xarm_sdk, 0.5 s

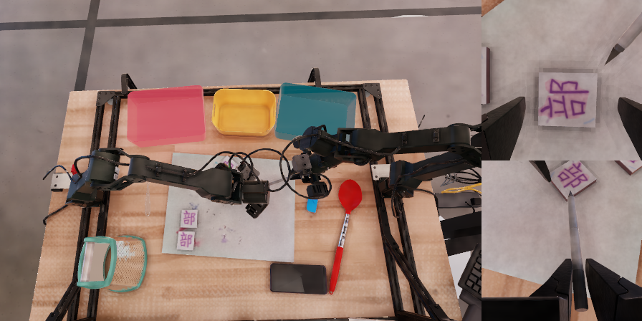R 31 -156 95, -11 56 -82, 98 18 0, 8. L 6 -12 48, 27 -25 -93, -69 -72 0, 68. Camera -220 -9 972, 33 1 -94, -3 -100 -2
right.set_servo_cartesian([31.3, -156.0, 94.6, -179.7, -34.6, 100.2])
right.set_gripper_position(87)
left.set_servo_cartesian([6.3, -12.3, 48.1, -179.9, -21.5, -43.7])
left.set_gripper_position(729)

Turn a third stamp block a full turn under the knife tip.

right.set_servo_cartesian([28.4, -140.1, 80.2, -179.3, -34.4, 99.6])
right.set_gripper_position(3)
left.set_servo_cartesian([6.0, -13.0, 21.4, -180.4, -22.0, -43.5])
left.set_gripper_position(672)
